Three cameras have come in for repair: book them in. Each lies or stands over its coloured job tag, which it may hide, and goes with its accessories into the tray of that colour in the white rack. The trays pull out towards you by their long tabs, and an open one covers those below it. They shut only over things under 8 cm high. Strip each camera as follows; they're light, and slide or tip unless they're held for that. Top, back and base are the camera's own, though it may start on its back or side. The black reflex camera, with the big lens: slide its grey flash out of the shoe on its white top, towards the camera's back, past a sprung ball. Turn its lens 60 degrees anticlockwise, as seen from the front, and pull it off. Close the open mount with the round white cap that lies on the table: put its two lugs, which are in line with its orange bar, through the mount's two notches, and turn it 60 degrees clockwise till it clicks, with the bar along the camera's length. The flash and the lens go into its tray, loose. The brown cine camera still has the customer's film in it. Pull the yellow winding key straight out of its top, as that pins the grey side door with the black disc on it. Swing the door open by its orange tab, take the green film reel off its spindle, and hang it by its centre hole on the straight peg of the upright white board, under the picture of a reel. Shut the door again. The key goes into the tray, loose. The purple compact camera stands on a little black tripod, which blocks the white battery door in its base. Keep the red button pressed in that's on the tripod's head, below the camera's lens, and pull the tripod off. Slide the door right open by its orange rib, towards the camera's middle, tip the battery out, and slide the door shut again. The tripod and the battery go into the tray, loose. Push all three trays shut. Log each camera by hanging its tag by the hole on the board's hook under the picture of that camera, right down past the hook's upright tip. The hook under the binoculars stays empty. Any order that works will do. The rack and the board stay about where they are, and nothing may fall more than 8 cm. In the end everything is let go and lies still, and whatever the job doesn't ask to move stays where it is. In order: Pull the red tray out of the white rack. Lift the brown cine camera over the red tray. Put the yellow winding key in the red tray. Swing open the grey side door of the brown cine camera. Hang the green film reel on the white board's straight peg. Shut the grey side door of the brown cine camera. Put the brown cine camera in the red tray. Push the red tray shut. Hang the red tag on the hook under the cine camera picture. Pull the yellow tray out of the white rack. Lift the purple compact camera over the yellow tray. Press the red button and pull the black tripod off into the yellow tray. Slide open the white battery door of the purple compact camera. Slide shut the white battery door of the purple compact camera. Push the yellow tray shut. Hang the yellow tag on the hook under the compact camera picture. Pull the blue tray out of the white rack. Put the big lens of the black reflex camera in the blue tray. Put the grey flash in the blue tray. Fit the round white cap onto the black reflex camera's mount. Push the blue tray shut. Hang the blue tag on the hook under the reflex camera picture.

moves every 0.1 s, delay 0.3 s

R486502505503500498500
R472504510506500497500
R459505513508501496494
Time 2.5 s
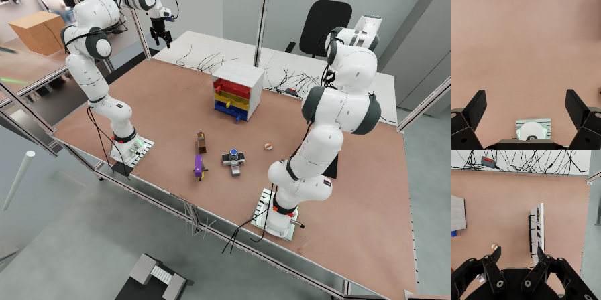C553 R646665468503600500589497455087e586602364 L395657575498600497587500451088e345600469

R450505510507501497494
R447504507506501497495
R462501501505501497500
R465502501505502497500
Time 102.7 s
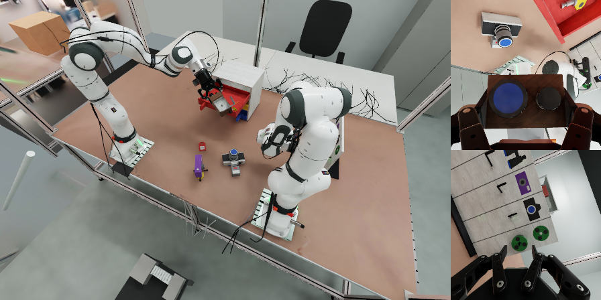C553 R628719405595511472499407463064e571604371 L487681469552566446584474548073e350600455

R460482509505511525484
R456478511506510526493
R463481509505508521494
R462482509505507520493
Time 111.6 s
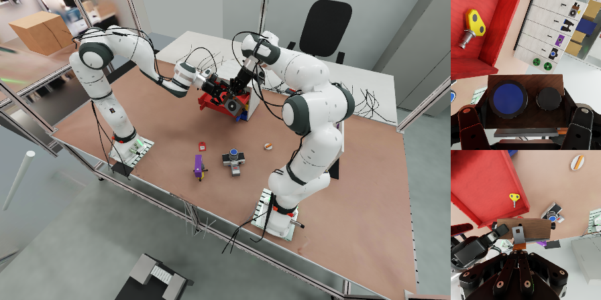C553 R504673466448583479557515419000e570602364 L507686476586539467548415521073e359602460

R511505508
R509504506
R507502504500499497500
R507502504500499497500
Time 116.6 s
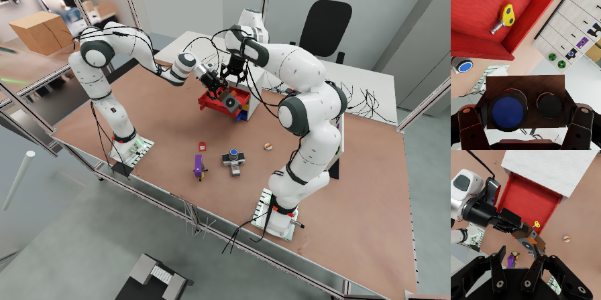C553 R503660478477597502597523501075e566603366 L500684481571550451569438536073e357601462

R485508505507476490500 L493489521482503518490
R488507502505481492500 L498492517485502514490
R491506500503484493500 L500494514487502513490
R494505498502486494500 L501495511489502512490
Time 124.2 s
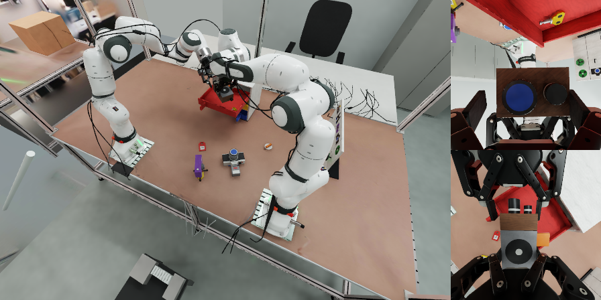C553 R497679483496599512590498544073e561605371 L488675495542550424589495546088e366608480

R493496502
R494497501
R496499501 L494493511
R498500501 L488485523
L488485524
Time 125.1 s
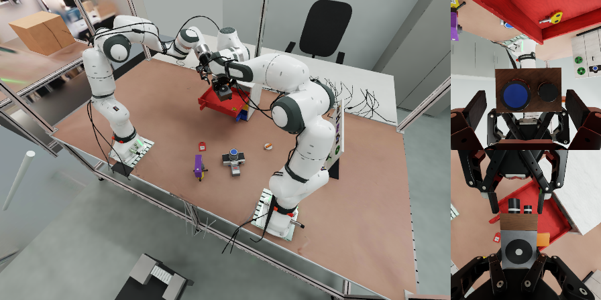C553 R495677483495599514589498545073e561605371 L485671500543549424588495547088e364608480

R498514520494493497490 L475494526510499505500
R497523531492491497490 L465499522512498506500
R496530540492491496490 L456501518512497507500
R496533543493492497490 L453505512512497507500
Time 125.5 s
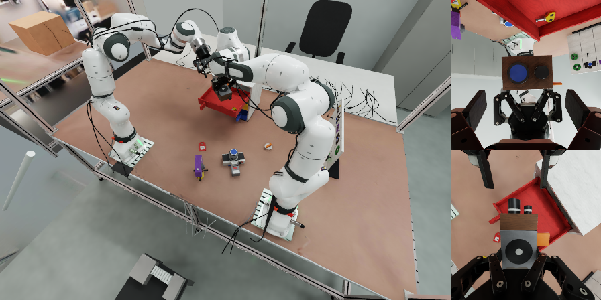C553 R495677484495599513589499546073e561606373 L480666508544549425588494547088e362607481

R497533538493492496490 L449511506511497506500
R499530532494492495490 L447516502511498505500
R500525525495492495490 L449519501511498505500
R502524518497495495490 L449521500511498504500
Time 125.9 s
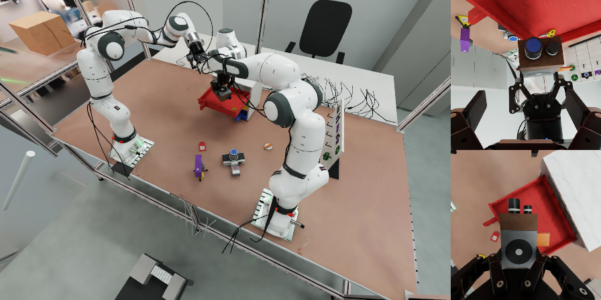C553 R494685492496600505585501553073e557612384 L470664514544558431587493549088e357605477

R504525512499497495490 L450521501512497504500
R505525506501498495490 L452521501512497504500
R505524504501498496490 L452521501512497504500
R505522503502498496490 L454520501512497504500
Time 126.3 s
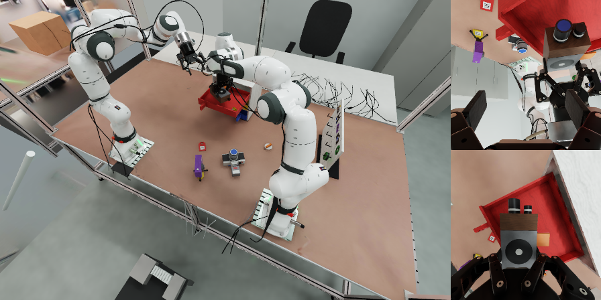C553 R492695499496600499582504558073e554621395 L456667514543564436586492550088e350601468

R506522502502498496490 L459518502511497504500
R507520501503498496490 L464516502511498503500
R508516501503498496490 L470514503510498503500
R508511500503498496490 L475513504509499503500
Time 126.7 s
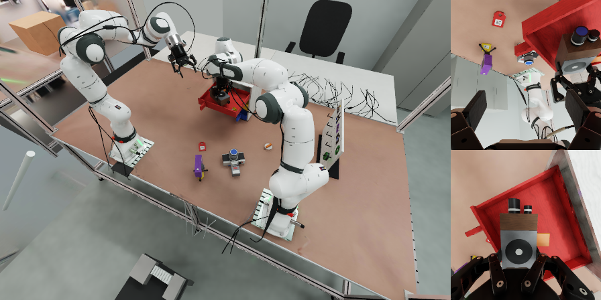C553 R492701500496600497582504558073e553623397 L443671513542570442585491552088e343599459

R509508500502498496490 L479511505508499503500
R509506500502498496490 L483510506508499503500
R509506500502498496490 L485509507508499503500
R509506501502498496490 L486509507507500502500
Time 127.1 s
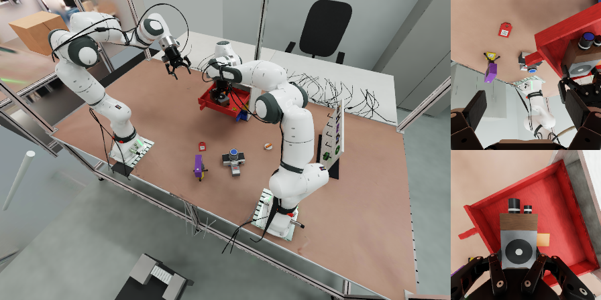C553 R491705500496600498581504558073e553624397 L435673513542573447584489553088e339599453

R509507501502498496490 L485508507507500502500
R509507501502498496490 L485508507507500502500
R509507501502498496490 L488507507506499503500
R508506501503498496490 L491506507506500502500
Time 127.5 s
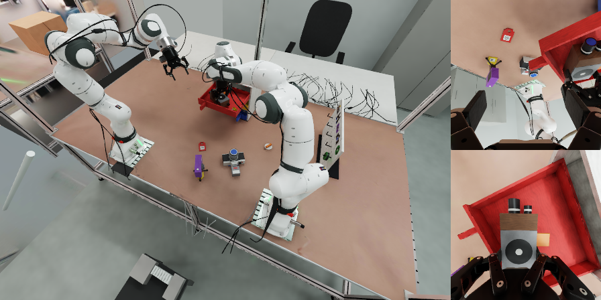C553 R491705500496600498581504558073e553624397 L431674513542575450584488553088e337599449

R508505501503498496490 L493506507505500502500
R507504500502499497490 L494506507505500502500
R504501498 L495506507505500502500
R504501497 L495505507505500502500
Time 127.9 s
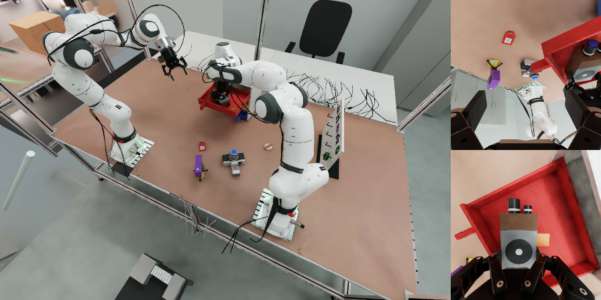C553 R493707501498600499581502559073e553624397 L429675513542576451584488553088e336599448

R503500496 L496504505504500502500
R502500496 L498502503503500501500
R502500497
R501500498
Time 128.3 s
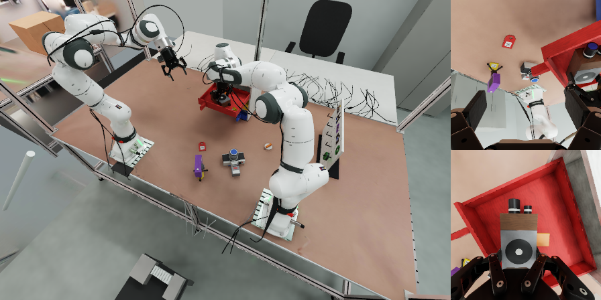C553 R493707501500600500580500560073e553623397 L428676514541578453584488553088e336599448

hold
hold
hold
hold
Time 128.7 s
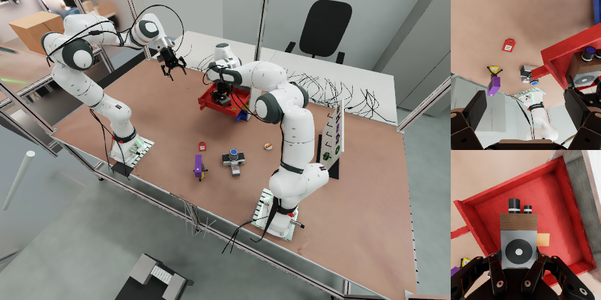C553 R494707500500600500580500560073e553623397 L428676515541579454584487553088e336599447

hold
hold
R500500499499501500515
R500500499499501500515
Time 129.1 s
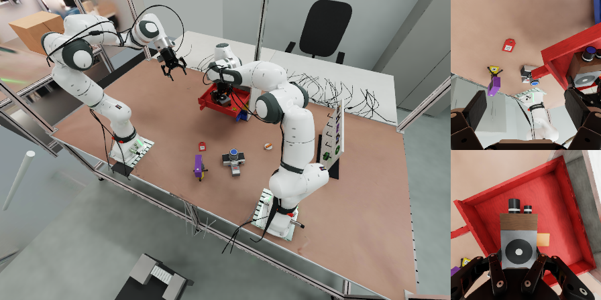C553 R494707500500600500580500560073e553623397 L428676515541579454584487553088e336599447

R500500499500501500515
R500500500500500500511
hold
hold
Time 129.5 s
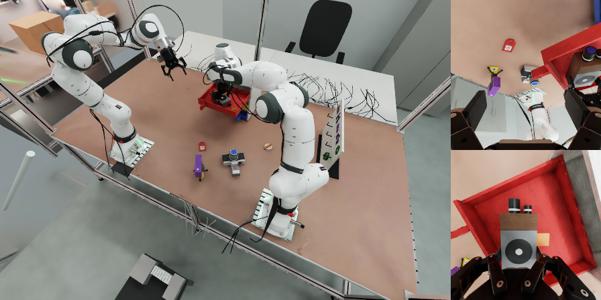C553 R494707500500600500581500559082e553623397 L428676515541579454584487553088e336599447

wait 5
R499490500
R499480500
R500471500
R500465501
R499462502
R498461503
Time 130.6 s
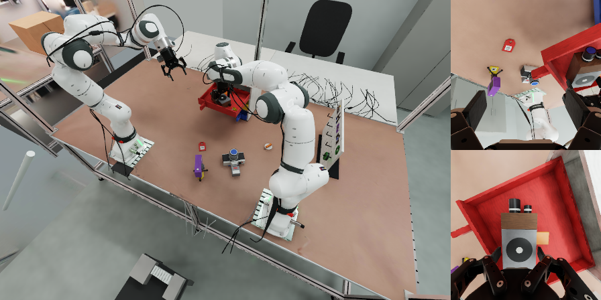C553 R494705500500600500581500559088e553622396 L428676515541579454584487553088e336599447

R497462504
R496463505
R493471503503496498485
R491479501507493496485
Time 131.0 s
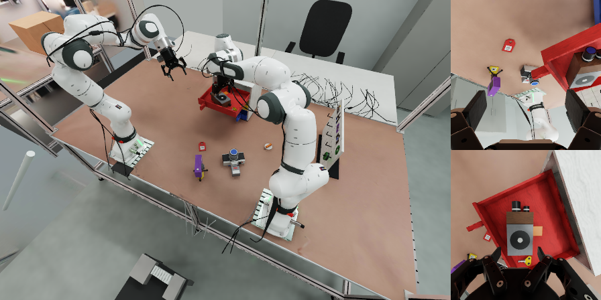C553 R495694499501600501581499559088e554620394 L428676515541579454584487553088e336599447

R483493490512488492465
R475503480515485490478
R472515471515484489460
R473523465514486489475
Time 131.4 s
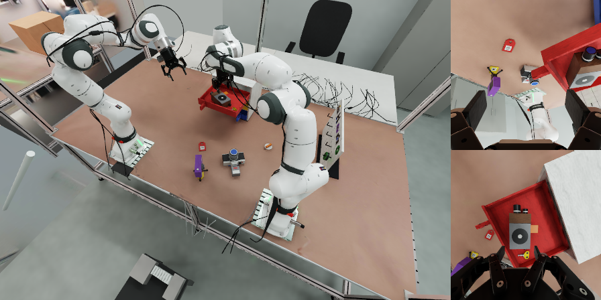C553 R494685499503600504579495560073e553619393 L428676515541579454584487553088e336599447

R478524466513489490479
R481527469512490491474
R482528472512490491478
R483528475511491491480
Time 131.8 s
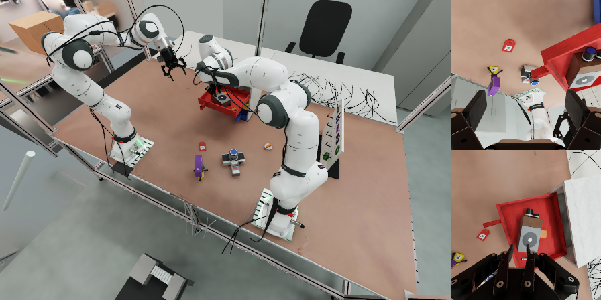C553 R484688492512597520568478570033e551614385 L428676515541579454584487553088e336599447

R482531478513490490486
R482533481514488488491
R488529490514488488491
R494524498512490488500
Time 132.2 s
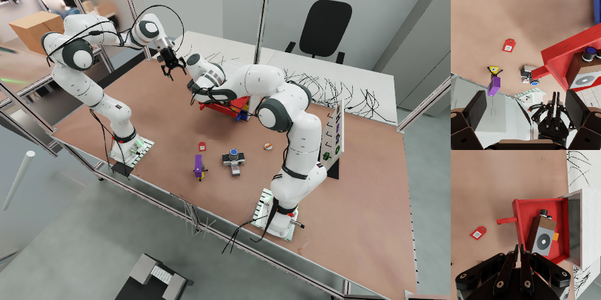C553 R478696483519592533556462573009e549611379 L428676515541579454584487553088e336599447

R501517510508494493500
R505512519504497497500
R507511526
R507511528
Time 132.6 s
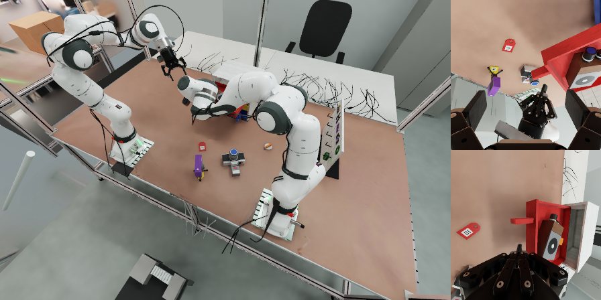C553 R475705478527584547541446573000e547611376 L428676515541579454584487553088e336599447

R508510531
R508508534
R511505542
R513503549
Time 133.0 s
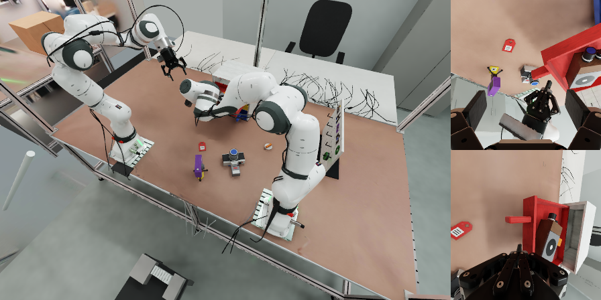C553 R479707483528582550540443572000e547612378 L428676515541579454584487553088e336599447

R511503546
R513503551
R515503555
R513503550
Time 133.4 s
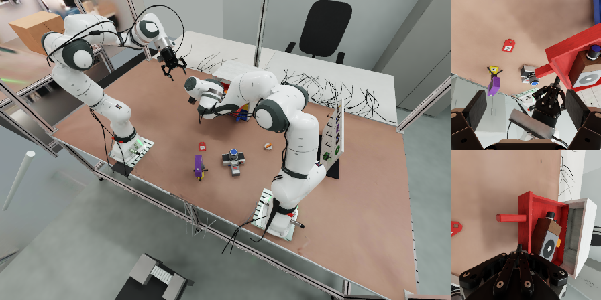C553 R483708490528582549540443572000e548613380 L428676515541579454584487553088e336599447

R515503553
R516503555
R513503550
R514503553
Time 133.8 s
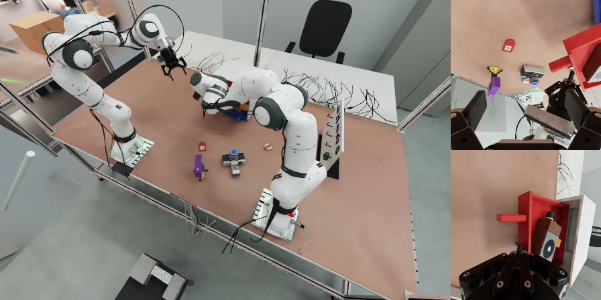C553 R489708501528582549540443572000e548616385 L428676515541579454584487553088e336599447

R516503555
R513503550
R512503549
R510503545
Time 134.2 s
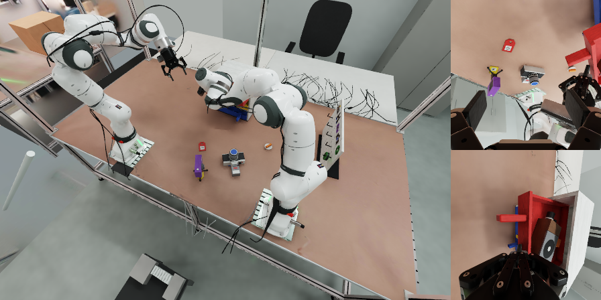C553 R494708510528582550539443572000e549618389 L428676515541579454584487553088e336599447

R507503538
R505503535
R503503532
R502503530
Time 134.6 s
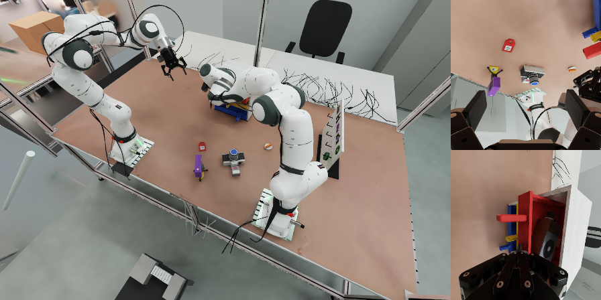C553 R499708520529582550539442572000e549622394 L428676515541579454584487553088e336599447

R500503525
R499503523
R499503522
R499503522
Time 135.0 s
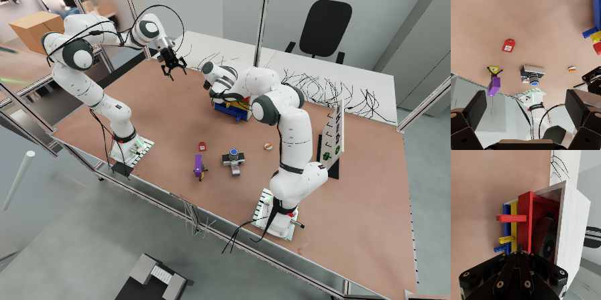C553 R501708525529581550539442572000e549624396 L428676515541579454584487553088e336599447

R500504523
R501504523
R501504523
R500504521
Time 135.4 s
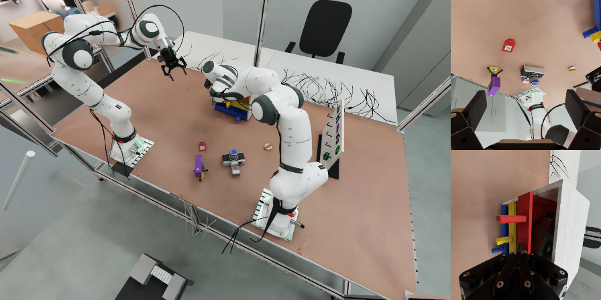C553 R502708527529581550539442572000e549625398 L428676515541579454584487553088e336599447

R498504518
R497504516
R496504514
R496504514
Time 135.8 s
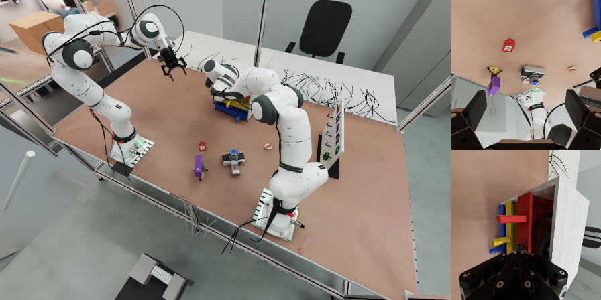C553 R504708529529581550539442572000e549627399 L428676515541579454584487553088e336599447

R496504514
R497503513
R497501511
R498498509
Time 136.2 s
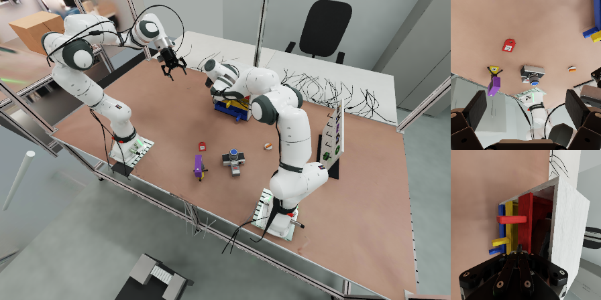C553 R504708530528582550539443572000e549627399 L428676515541579454584487553088e336599447

R501496508
R503495507
R504495506
R504495506
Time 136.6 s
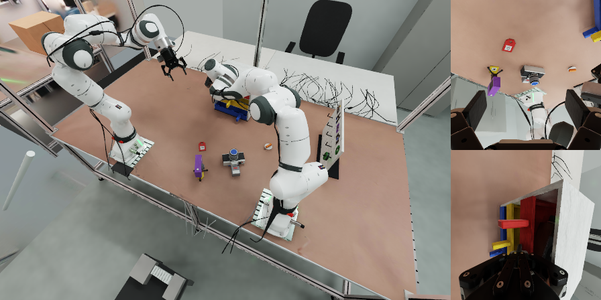C553 R502710531527583549539444573000e548629401 L428676515541579454584487553088e336599447

R504495506
R504495506
R504495506
R504495506
R504495506
R497491494
R490487481
R484483469
R479480456
R481482449500505503514
R487486445498510506506
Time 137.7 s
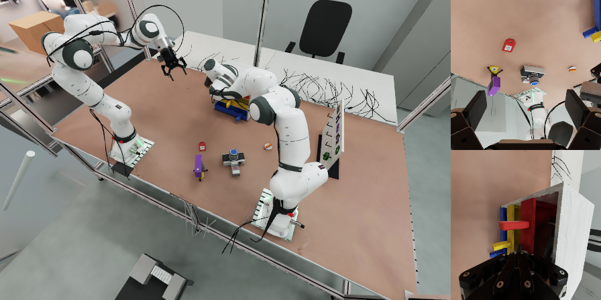C553 R499710531526583549538444574000e547629400 L428676515541579454584487553088e336599447

R490495441495513508514
R489501438494514510500
R488506438493513509508
R487510437494513508509
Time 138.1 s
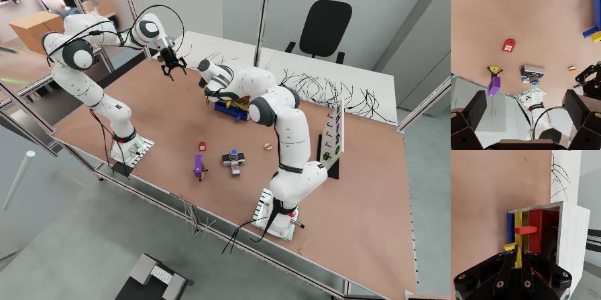C553 R492707523524584549543446572010e546626397 L428676515541579454584487553088e336599447

R487512436494513507508
R488512436494513507508
R488513436494512506509
R489514437495512506508
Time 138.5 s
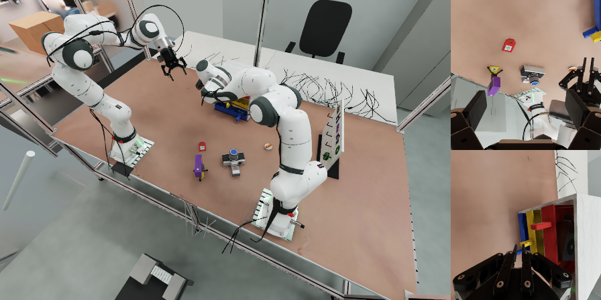C553 R486710512520589541555455570019e546623393 L428676515541579454584487553088e336599447

R490514438495511505508
R490515438495511505509
R489516439495511506508
R489516441496511506508
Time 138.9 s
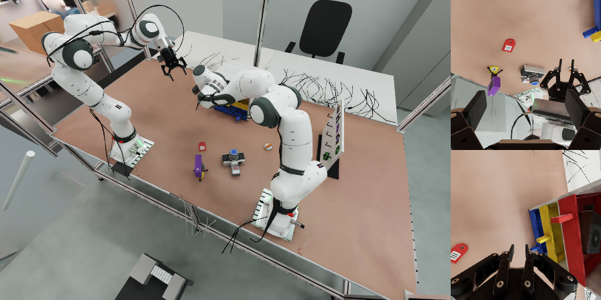C553 R479717498517593533566464566031e546621391 L428676515541579454584487553088e336599447

R490517442496511505509
R490518442496511505509
R490518442496511505508
R490519443495511505509
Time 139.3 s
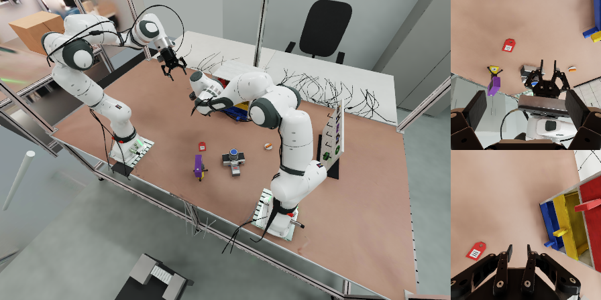C553 R474723487514595527573471562040e545620389 L428676515541579454584487553088e336599447

R491520443495511505508
R492520445495511505508
R492522446495512505505
R492524446494512504505
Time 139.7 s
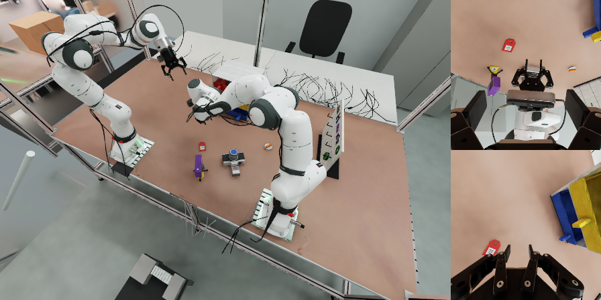C553 R468731476511597521580479557052e544620388 L428676515541579454584487553088e336599447

R491525447494512504505
R491527451494513504500
R492527456494513504500
R495524462494512504500
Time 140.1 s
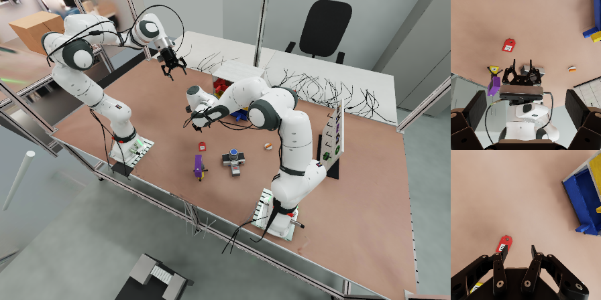C553 R464738465507599515586486550061e542620387 L428676515541579454584487553088e336599447

R497520466494510503500
R499515470495509502500
R500512473496508502500
R501509475496508502500
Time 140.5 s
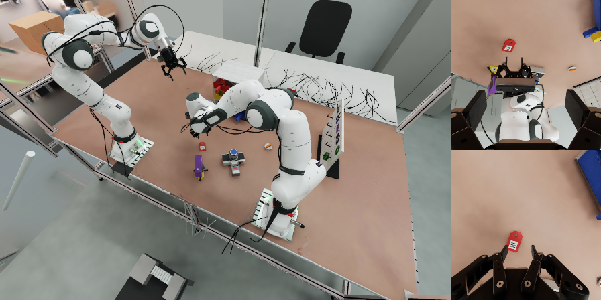C553 R459748456504600508591494540061e540622389 L428676515541579454584487553088e336599447

R502508476496507502500
R503507477496507501500
R504507478496507501500
R504507478496507501500
